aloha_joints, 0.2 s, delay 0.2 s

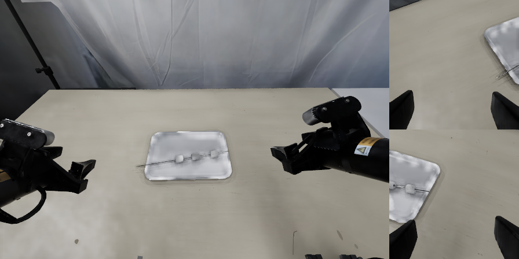R joints 15 48 -21 13 21 -19, 229 -217 171, 72 25 -64, 38 -92 7, 79. L joints -10 36 -13 0 19 13, 213 264 149, 79 -11 -60, -29 -94 -21, 74. Camera -15 -4 459, 71 0 -70, -1 -100 -1
[-0.167, 0.634, -0.219, -0.004, 0.330, 0.227, 0.76, 0.257, 0.838, -0.375, 0.223, 0.365, -0.339, 0.81]

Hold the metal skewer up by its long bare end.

[-0.180, 1.117, -0.468, -0.313, 0.475, 0.856, 0.57, 0.366, 1.464, -0.820, 0.575, 0.535, -0.910, 0.60]
